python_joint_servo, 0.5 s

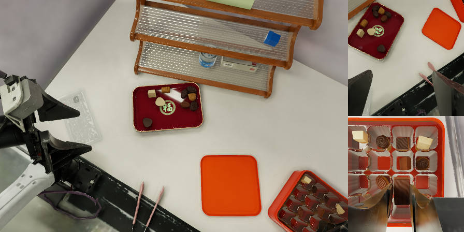R joints -34 61 31 -16 -19 -19, 254 -428 97, 74 -12 -66, -16 -99 0, 22. L joints -2 35 69 -68 35 5, 135 213 319, 70 -56 -44, -50 -83 24, 86. Camera 150 -2 761, 23 14 -96, 51 -86 0
right.servo_j([-0.592, 1.056, 0.548, -0.274, -0.331, -0.325])
right.gripper.move(0.022)
left.servo_j([-0.032, 0.612, 1.204, -1.180, 0.612, 0.092])
left.gripper.move(0.086)

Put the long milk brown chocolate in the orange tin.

right.servo_j([-0.598, 1.093, 0.502, -0.185, -0.340, -0.332])
right.gripper.move(0.016)
